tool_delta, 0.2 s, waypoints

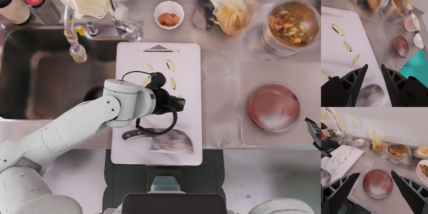R 412 601 110, -33 58 74, 92 3 38, 82. L 51 726 179, 60 78 20, 78 -50 -38, 38. Camera 861, -1 98 21, 100 1 0

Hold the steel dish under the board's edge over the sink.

L505522518499498497499
